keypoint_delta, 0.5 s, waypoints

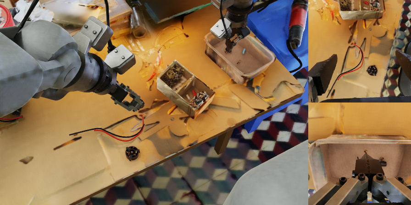R 226 757 678, 6 100 5, -60 0 80, 1. L -56 619 420, 32 88 34, 73 0 -69, 79. Camera 845, 0 84 54, 100 0 0

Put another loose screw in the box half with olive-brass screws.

R387500440501499510503499499 L500500500503501497496501503
